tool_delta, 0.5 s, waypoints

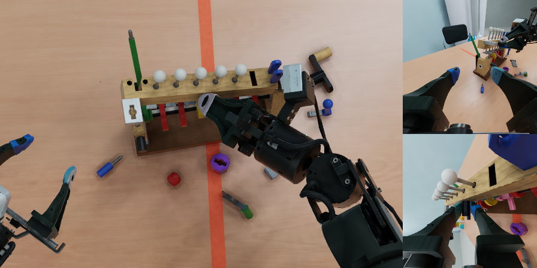R 10 781 282, -75 28 59, 40 91 7, 14. L -189 766 206, 57 10 82, 82 7 -57, 59. Camera 918, 0 95 30, 100 0 0

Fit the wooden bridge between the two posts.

R502503498501500502486 L500500500500500500501
